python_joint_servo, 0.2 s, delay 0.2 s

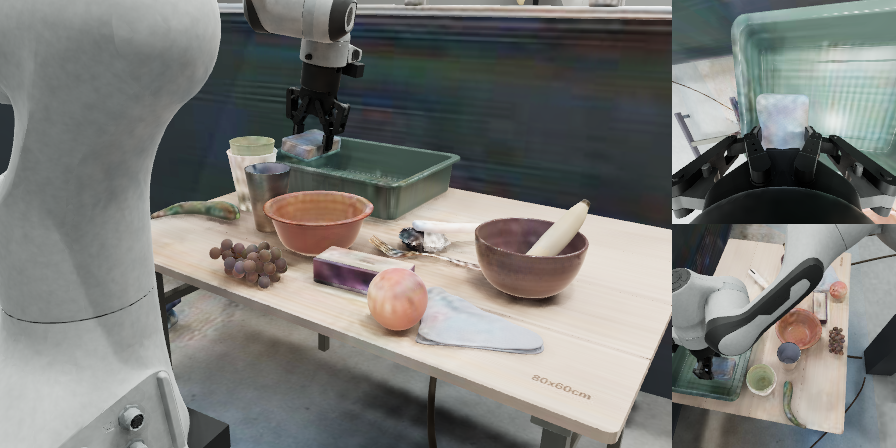R joints 5 54 17 -68 -5 125 -22, 737 252 101, 2 18 -98, -8 -98 -18, 59. Camera -266 -377 363, 81 47 -35, 50 -87 0
arm.servo_j([0.090, 0.946, 0.304, -1.188, -0.095, 2.176, -0.390])
arm.gripper.move(0.059)

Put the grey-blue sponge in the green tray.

arm.servo_j([0.104, 1.033, 0.308, -1.085, -0.081, 2.167, -0.381])
arm.gripper.move(0.019)
